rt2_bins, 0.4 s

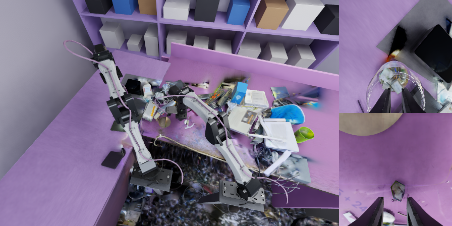R 363 130 -2, 0 -1 -100, 99 10 0, 23. L 424 543 187, 32 23 -92, 66 -75 4, 11. Camera -121 114 831, 52 10 -85, 18 -98 0

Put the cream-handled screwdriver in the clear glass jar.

0 128 128 128 128 128 128 189 128 128 128 128 128 128 227
